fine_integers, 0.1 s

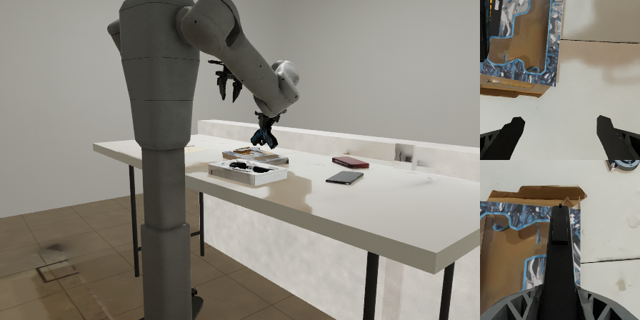R 511 54 125, 15 51 -85, 97 -22 4, 20. L 458 204 251, -22 -13 -97, -97 11 21, 57. Camera -651 -938 282, 71 69 -18, 70 -72 0
51118,5381,12460,-21443,-17255,-6448,2001,45785,20414,25110,19431,-21355,-793,5679

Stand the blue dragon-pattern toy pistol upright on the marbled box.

51179,5079,10998,-21551,-17291,-6367,0,45748,20391,25086,19416,-21346,-804,5846
